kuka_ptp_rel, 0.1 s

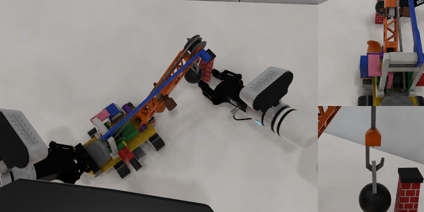R joints 15 102 59 47 -32 28 -118, 449 -171 41, 69 53 -49, 61 -79 -1, 38. L joints -2 -84 -47 -116 -42 41 185, 261 109 98, 36 -50 -79, -80 -60 2, 12. Camera 97 -34 756, 38 -2 -93, -4 -100 0

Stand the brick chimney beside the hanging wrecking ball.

R: PTP_REL {A1 -0.96, A2 -1.91, A3 1.46, A4 -1.39, A5 0.69, A6 4.50, A7 -0.95}
R: GRIP(20.2)
L: GRIP(0.0)
